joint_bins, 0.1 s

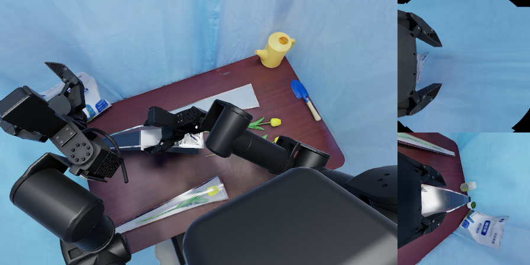R joints -18 -11 42 -116 9 60 44, 400 144 143, 21 75 -62, 96 -28 -1, 83. L joints -17 17 -1 -151 56 68 77, 487 293 470, 89 45 -5, 45 -89 0, 108. Camera 155 40 836, 26 -10 -96, -36 -93 0

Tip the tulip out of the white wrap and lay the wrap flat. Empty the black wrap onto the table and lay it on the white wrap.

119 119 128 133 117 125 132 170 128 128 128 128 128 128 128 255
